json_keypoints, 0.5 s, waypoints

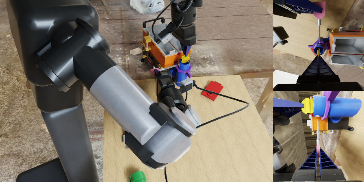R 324 -57 178, 33 94 -11, 0 -12 -99, 10. L 452 -63 223, 6 -11 -99, 6 99 -11, 3. Camera -108 -718 895, 32 61 -73, 89 -46 0
{"right": {"points": [285.4, -169.3, 192.0, 324.5, -54.9, 193.1, 324.4, -58.5, 163.6]}, "left": {"points": [444.2, -49.6, 341.6, 452.3, -52.1, 221.4, 450.9, -74.7, 223.9]}}

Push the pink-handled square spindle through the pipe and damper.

{"right": {"points": [285.5, -169.5, 192.1, 324.7, -55.7, 188.4, 324.6, -58.1, 168.5]}, "left": {"points": [444.9, -47.9, 330.4, 452.7, -51.4, 210.3, 451.5, -71.3, 212.5]}}
